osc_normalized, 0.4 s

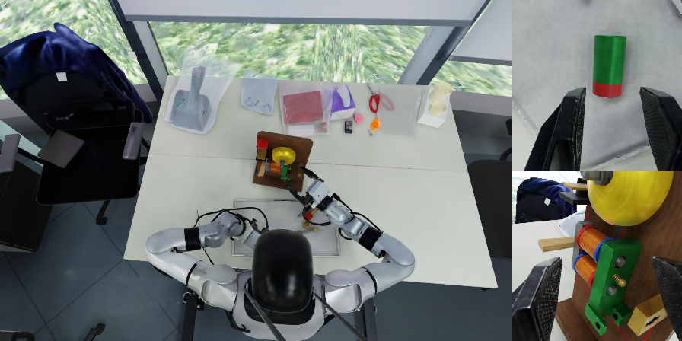R 333 -47 199, 69 73 1, 71 -68 19, 60. L 185 77 61, 8 -37 -93, -79 54 -29, 35. Camera -33 51 1038, 41 2 -91, 4 -100 -1

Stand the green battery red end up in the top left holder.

[0.000, 0.000, 0.000, 0.000, 0.000, 0.000, -0.43, 0.015, -0.039, -0.116, -0.040, 0.013, -0.054, 0.14]
